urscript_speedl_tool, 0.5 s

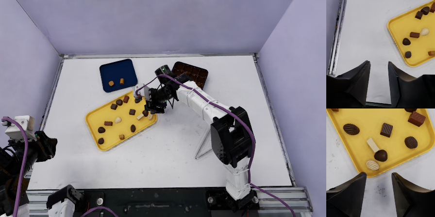R -64 714 355, -69 72 -3, -12 -8 99, 45. L -403 592 168, -9 54 84, 99 0 10, 30. Camera 803, -1 90 44, 100 1 0

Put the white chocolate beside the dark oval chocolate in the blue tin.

speedl(in_tool([0.000, -0.001, 0.001, 0.01, 0.00, 0.00]), a=5) # right
rq_move(119) # right
speedl(in_tool([0.000, 0.000, 0.000, 0.00, 0.00, 0.00]), a=5) # left
rq_move(164) # left
